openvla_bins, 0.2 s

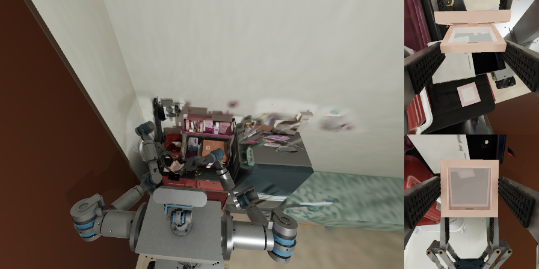R -177 240 1201, -64 29 71, -34 72 -61, 69. L -220 228 1211, 46 70 55, -35 71 -60, 70. Camera 1204, 3 -64 -77

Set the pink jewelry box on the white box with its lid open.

135 126 122 137 111 144 159 128 128 128 128 128 128 186
